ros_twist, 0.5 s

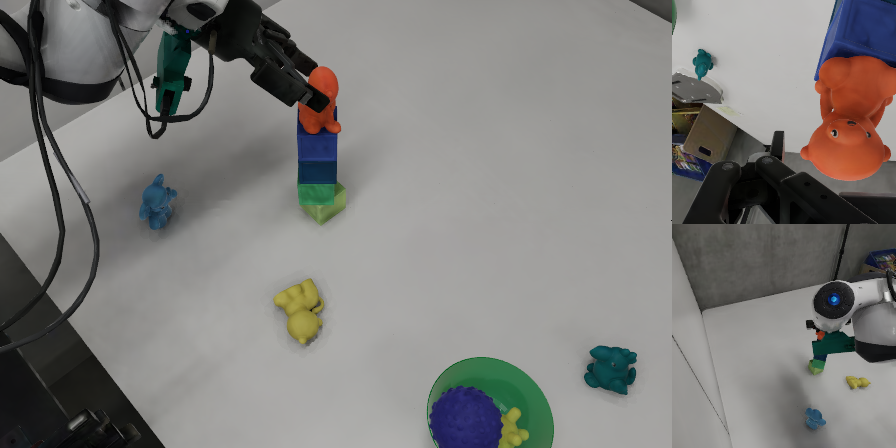R 659 165 274, 49 -54 -69, 54 81 -24, 82. Camera 283 -246 831, 38 38 -84, 71 -70 0

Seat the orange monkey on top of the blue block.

twist: {linear: {x: -0.017, y: 0.021, z: 0.043}, angular: {x: 0.00, y: 0.00, z: 0.00}}
gripper: {position: 0.088}
